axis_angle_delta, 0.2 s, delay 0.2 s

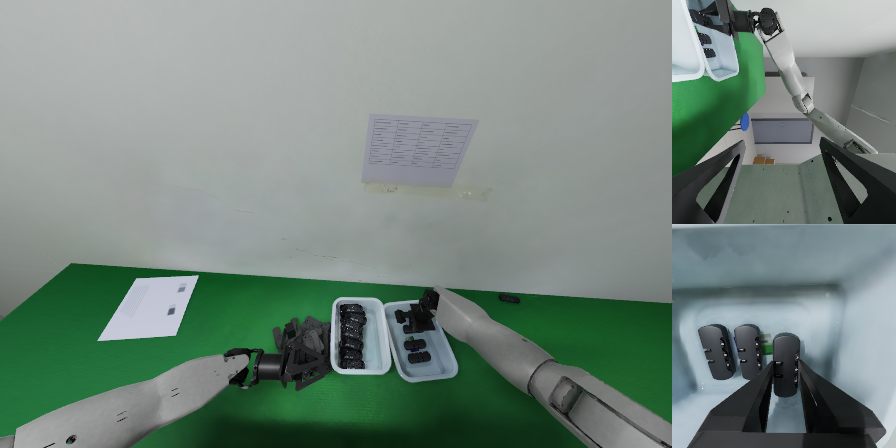R 579 -267 48, 0 13 -99, 100 7 1, 30. L 353 89 312, 0 -100 0, 1 0 100, 90. Base. Camera 155 60 949, 76 -1 -65, 0 -100 2

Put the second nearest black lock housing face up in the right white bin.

right position: -0.3 0.1 -1.4; rotation: -0.41 0.85 0.33 0.4; gripper: 2.3
left position: 0.0 0.0 0.0; rotation: 0.51 0.83 -0.23 0.1; gripper: 9.0
base: 0.0 0.0 0.0
